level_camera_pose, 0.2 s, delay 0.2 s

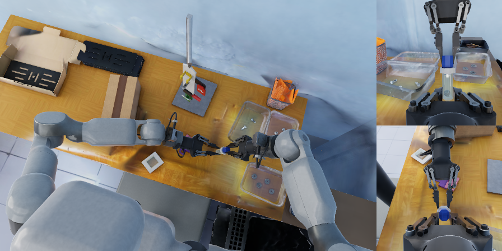R 151 1144 232, -54 83 10, 19 0 98, 22. L 124 1198 237, 92 37 -16, -17 0 -99, 22. Camera 1282, 0 96 28, 100 0 0
R538786308446583510519500598022 L531799309592537484483500401022

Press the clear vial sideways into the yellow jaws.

R540782307445583510519500598044 L531799309592536484482500402000
